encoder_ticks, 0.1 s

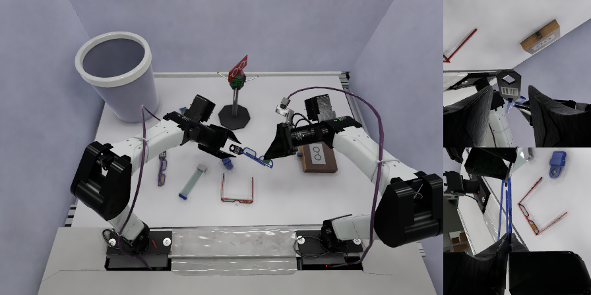R joints 13 80 57 -38 -57 4, 236 -104 182, 7 87 -49, 46 -47 -76, 3. L joints -33 97 68 -32 27 -97, 277 -3 148, 13 -62 -78, 80 -40 45, 43. Camera -112 42 851, 49 0 -87, -1 -100 0
2193,2963,2702,1616,1400,2091,3,1667,3149,2820,1687,2351,946,43

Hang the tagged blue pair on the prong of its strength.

2193,2963,2702,1616,1400,2091,0,1667,3149,2820,1688,2351,946,0
